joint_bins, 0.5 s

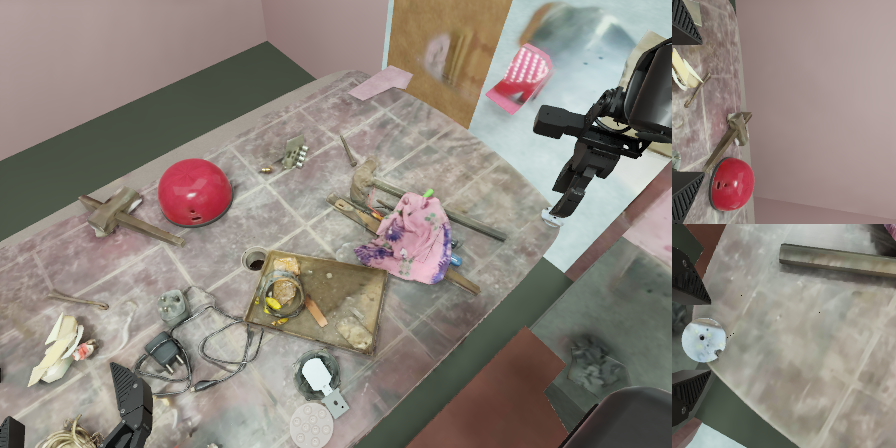R joints -26 -105 49 -99 -54 48 43, 297 -622 55, 2 1 -100, 49 -87 0, 62. L joints 6 8 14 -156 13 70 -11, 481 235 235, 95 -15 -27, -15 -99 1, 108. Camera 181 73 752, 43 -36 -83, -64 -77 0

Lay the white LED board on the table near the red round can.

130 126 133 128 131 120 128 148 128 128 128 128 128 128 128 255
